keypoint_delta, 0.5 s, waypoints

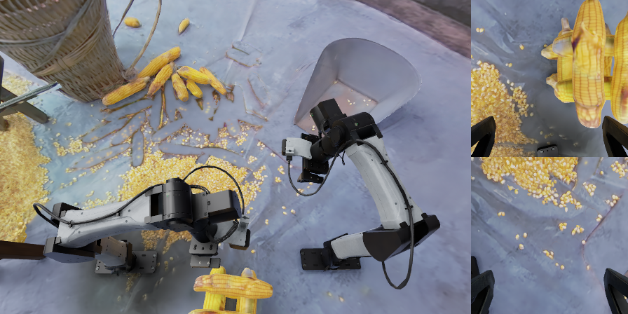R 210 669 355, -28 95 11, 10 -8 99, 98. L -34 662 119, 29 94 -19, -11 -16 -98, 97. Camera 930, 1 87 50, 100 -1 0

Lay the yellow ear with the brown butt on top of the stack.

done
